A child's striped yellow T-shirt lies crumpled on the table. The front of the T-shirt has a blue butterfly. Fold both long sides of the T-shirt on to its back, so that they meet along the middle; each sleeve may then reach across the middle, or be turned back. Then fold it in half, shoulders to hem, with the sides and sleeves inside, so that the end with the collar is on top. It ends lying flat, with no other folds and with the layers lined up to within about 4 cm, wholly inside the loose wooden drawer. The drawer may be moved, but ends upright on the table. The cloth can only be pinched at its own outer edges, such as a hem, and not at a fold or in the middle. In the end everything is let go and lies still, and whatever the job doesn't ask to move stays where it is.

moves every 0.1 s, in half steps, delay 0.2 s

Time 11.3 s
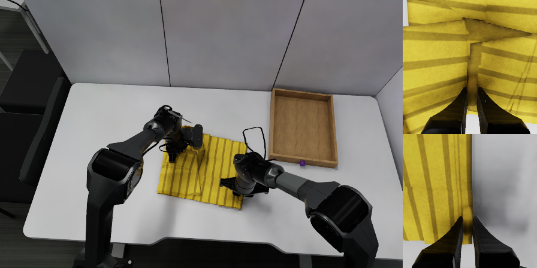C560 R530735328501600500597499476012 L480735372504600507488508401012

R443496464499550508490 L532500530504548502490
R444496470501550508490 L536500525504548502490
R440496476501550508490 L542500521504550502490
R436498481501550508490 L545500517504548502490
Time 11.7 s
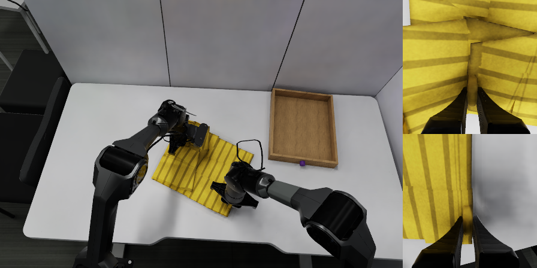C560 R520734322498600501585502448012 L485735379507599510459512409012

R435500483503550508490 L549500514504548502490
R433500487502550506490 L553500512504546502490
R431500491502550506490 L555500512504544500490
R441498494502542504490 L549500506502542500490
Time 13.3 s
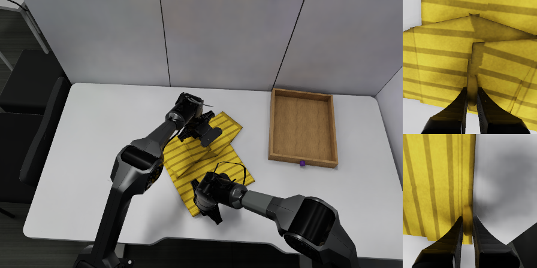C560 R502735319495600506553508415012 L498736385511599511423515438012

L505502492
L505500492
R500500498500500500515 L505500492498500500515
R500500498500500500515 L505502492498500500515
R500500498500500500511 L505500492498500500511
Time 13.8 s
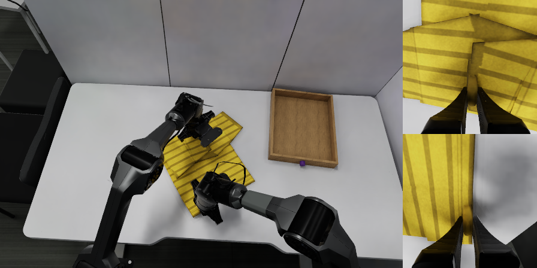C560 R502735319495600506553508415019 L498736385511599510423515438020

L505502492
L505502492
L503502492
R502474498500500500505 L503486490
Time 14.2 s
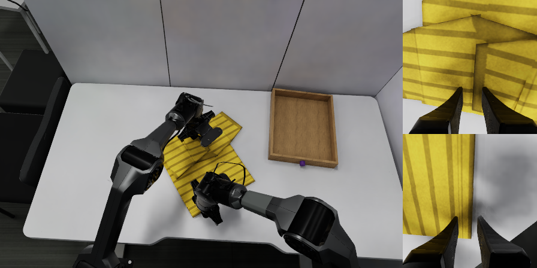C560 R502735319495600506553508415025 L498736385511599510423515438025

R504450496500500500505 L503470490
R518440503500468498500 L491450481498488498500
R529440512500436498500 L480430477498474494500
R552454526500410496500 L460430469497462490500
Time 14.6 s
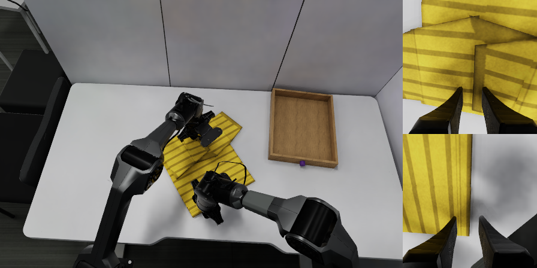C560 R504729318496600505560507420029 L498732384511599510425515436025

R571464541498402496500 L443444460497454490500
R580474548498400494500 L430462455497448490500
R582482548498400494500 L430470455499446490500
R576486548499400492500 L440474454503442488500
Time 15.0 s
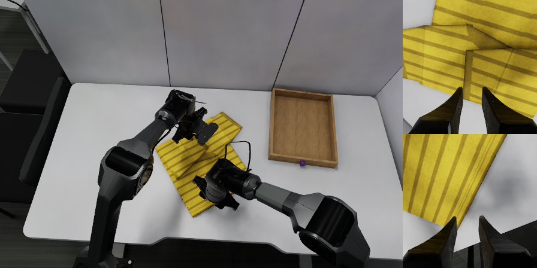C560 R512723324496600502589505456029 L490724378512599510440515422025

R568486551503400490500 L450478454507438487500
R563484557507400489500 L456482451511436487505
R561482566509398489500 L460484451513436489505
R558484574511398489500 L460486451513436491500
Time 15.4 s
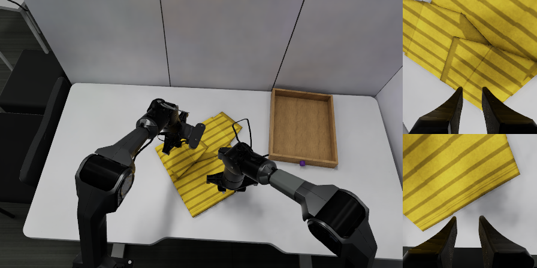C560 R525722333500600500599500517029 L481720368514598517474520406029

R554488576511400487500 L462488453514436493500
R542492577511400487500 L474490454514440493500
R532496578509400487500 L483492455513444491500
R518498577513400489500 L493494458514450493500
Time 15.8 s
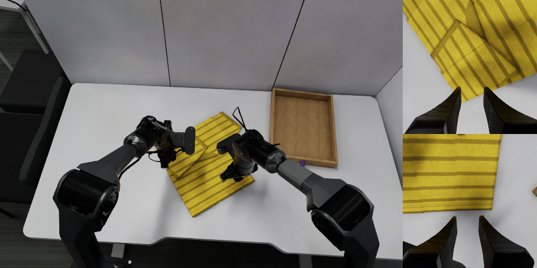C560 R532720344503600506579494562029 L475719361509596526505526404030

R510500577517400491500 L499494462512454495500
R500500578521400492500 L509496465512460497500
R492500585526400494500 L515498465510462499500
R484500585526400496500 L521502464510462499500
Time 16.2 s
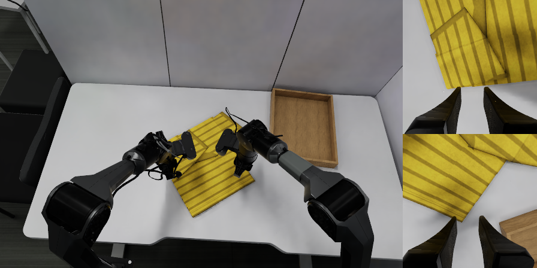C560 R534721355502599514527486595029 L475719354502594534534531411030

R480500586526402498500 L521504464510460499500
R462502585528402500500 L518508467510456499500
R446506584526402504500 L512512469510454501500
R437522569525414508500 L504528480508464501500
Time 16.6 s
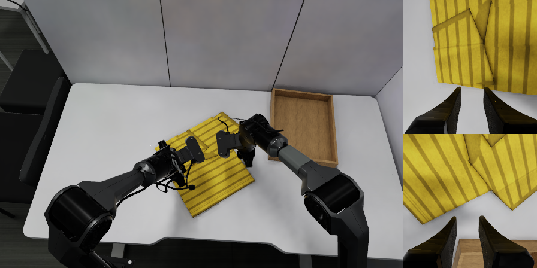C560 R531722366495597523478477595029 L479719350496592539551535421030

R440538555523424508500 L497544486504476504500
R461544535517454509500 L491546493502488504500
R480540524511478507500 L494538494
R493520517506494506500 L500522496
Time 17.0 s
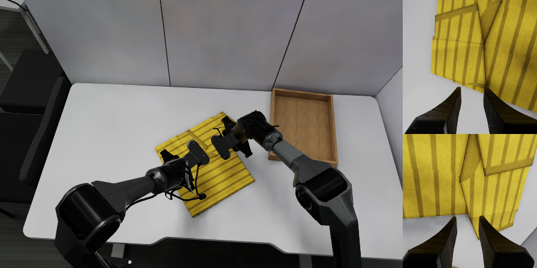C560 R521729374480595525440468573029 L480724347488591540563538433030

R501508512 L502512496
R503502510 L502506496
R503500510 L500506496
R503500510 L500506496
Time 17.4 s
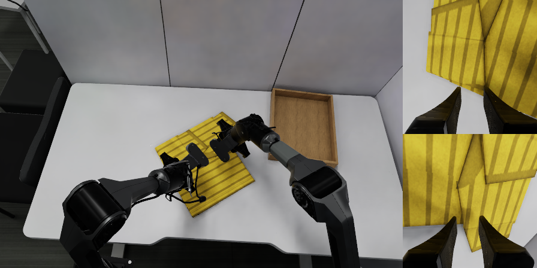C560 R520731375478594526439466571029 L480726348488591541564538433030

R503500510 L500506496
R503500510 L500506494
R503500510 L500504494
R505500508 L500504496
R502502504 L500504496
L500502498
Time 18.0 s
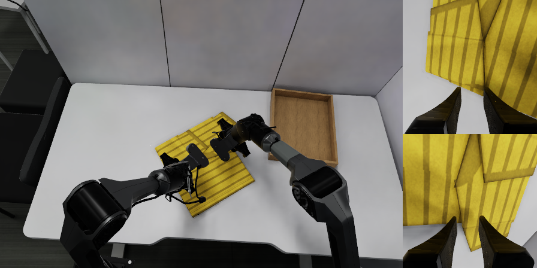C560 R521731376477593527439464571029 L480727347488591541564538433030

L500502496
L500502496
L500502496
L500502496
L500502496
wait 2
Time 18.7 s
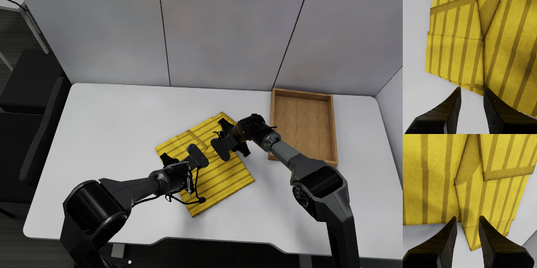C560 R521731376477593527440464571029 L480727347488591541563539433030

hold
hold
R500502502 L506500506500502500500
R500506502 L513502509500504500500
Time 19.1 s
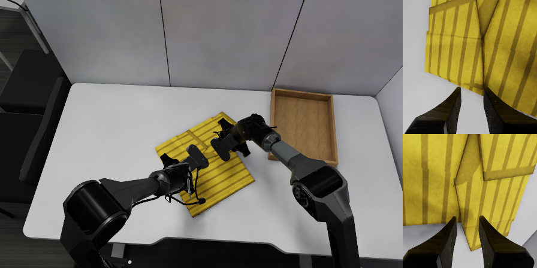C560 R521731376477593527440464571029 L480727347488590541563539433030

R500508502 L519504515500506500500
R498510504 L525504518500508500500
R498514504500498500500 L525508518500508498500
R498518504 L523512514500508498500
R500518504 L517518511
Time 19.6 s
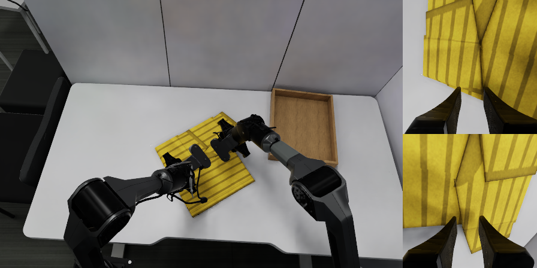C560 R520734376477594527439465571029 L482729349489591541560539430030

R500514504 L511516509
R502510504 L509516509
R502510502 L507514508
R502508502 L502512506
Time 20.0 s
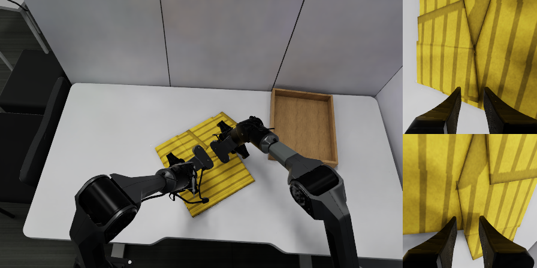C560 R520736376476593527439464571029 L484732349490591541559538429030

R502510500 L502512504
R502514500 L500514504
R504514498 L498512502
R504512498 L498508500
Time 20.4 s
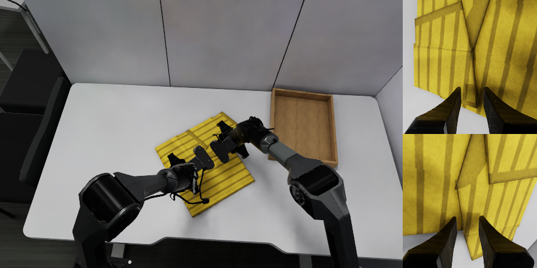C560 R520736377476593528439463570029 L484733350491591541559538429030

R504512496498498498471 L498504500500500502470
R506512496498498498471 L496504500500500502470
R504510498498500498485 L496504500500500502485
R504508498498500498489 L498504498498500500488
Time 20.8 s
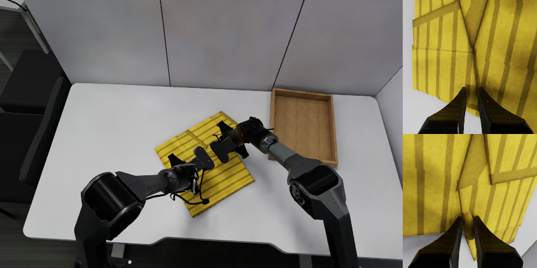C560 R520737377476593528439463570012 L484734350491590542559539429013

R504508498498500498489 L498504498498498500488
R504508498498500498489 L498504498498500500488
R504508498 L498504498
R504508498 L498504498
R504508498 L498504498
R504508498 L496504498
R504508498 L496504498
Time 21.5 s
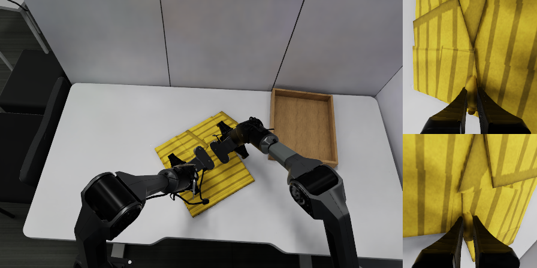C560 R520737377476593528439463570012 L485734350491590542558539429012

R504508498 L496504498
R504506498 L496502500
R504506498 L496502500
R504506498 L496502500
R504506498 L498502500
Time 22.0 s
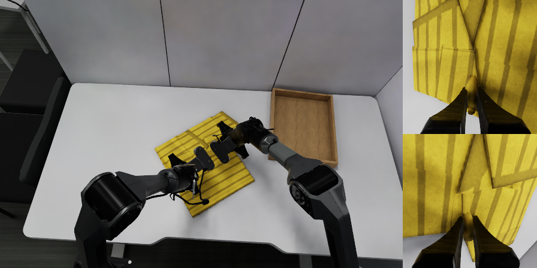C560 R520737377476593528439463570012 L485734350491590542558539428012

R504506498
R504506498
R504506498
R502504498
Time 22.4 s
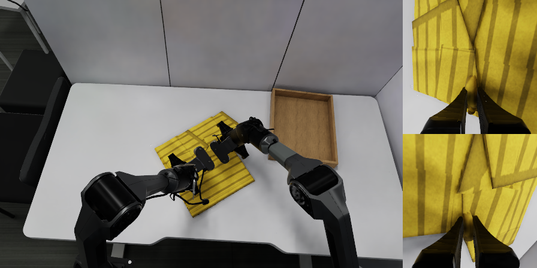C560 R520737377476593528439463570011 L485734350491591541558538428012

R502504498
R502504498
R502504498
R502490498496502504490 L494486504500500504490
R502474498495504510490 L488470507503502508490
R502448500493508517490 L483444515503504512490
R502422500494510523490 L480420524505506514490
R500400502496512526490 L484404533507508514490
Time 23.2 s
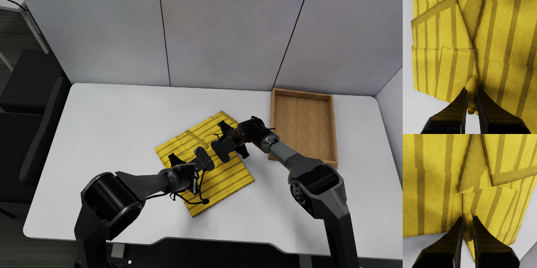C560 R521736376473593525442464573011 L483731350488590541555541427012

R497384508500514530490 L489402537509510513490
R502382520504518530490 L498404546511520515490
R508384527508522527490 L504404556515528515490
R519384537512526525490 L509404569517536515490
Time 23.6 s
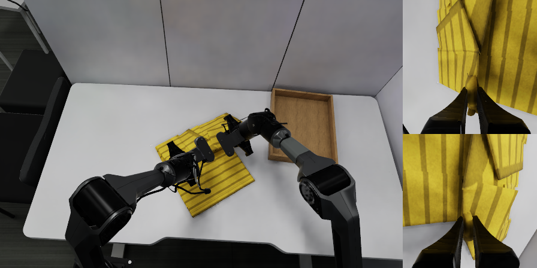C560 R523724377463590524454460579011 L482718357484588545545547424012

R525384544516532523490 L514404577519538515490
R529382544518536521490 L514402581519538515490
R529380544520538521490 L516402581519540517490
R527372538523536518490 L514400573523538514490
